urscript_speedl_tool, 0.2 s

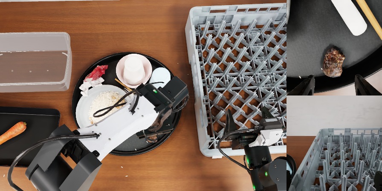R 274 706 226, -9 6 99, 100 3 9, 94. L 28 822 212, 2 100 2, 98 -2 22, 45. Camera 888, 0 93 36, 100 0 0

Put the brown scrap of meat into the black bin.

speedl(in_tool([0.000, 0.000, 0.000, 0.00, 0.00, 0.00]), a=5) # right
rq_move(0) # right
speedl(in_tool([0.000, 0.000, 0.000, 0.01, 0.00, -0.01]), a=5) # left
rq_move(133) # left
